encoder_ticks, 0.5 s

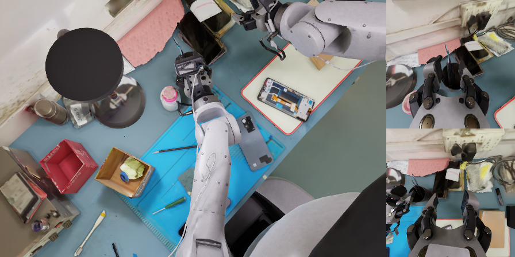R joints -32 -11 24 -113 -6 34 26, 506 -359 224, 76 0 -65, 0 -100 0, 58. L joints 54 -107 -36 -51 71 27 -2, 535 -184 135, 88 -39 -26, -41 -91 0, 36. Camera 271 45 998, 12 -12 -99, -69 -72 0
1685,1919,2322,761,1976,2440,2347,58,2661,834,1635,1470,2860,2360,2023,36

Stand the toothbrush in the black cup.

1685,1919,2322,761,1976,2440,2347,60,2740,1115,1699,896,2925,2439,1548,37
